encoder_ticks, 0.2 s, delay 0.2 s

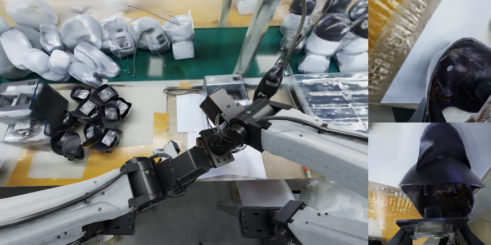R joints 38 84 52 -48 -20 108, 179 -46 76, -8 37 -93, -93 -37 -6, 39. L joints -65 81 36 -16 -3 -104, 142 -20 45, 26 -42 -87, 57 -66 49, 3. Camera 63 2 543, 44 2 -90, 1 -100 -2
2480,3009,2639,1505,1821,3272,39,1306,2965,2463,1862,2009,868,3

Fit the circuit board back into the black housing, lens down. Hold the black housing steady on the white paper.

2507,3041,2605,1544,1860,3281,28,1306,2965,2463,1862,2009,868,0
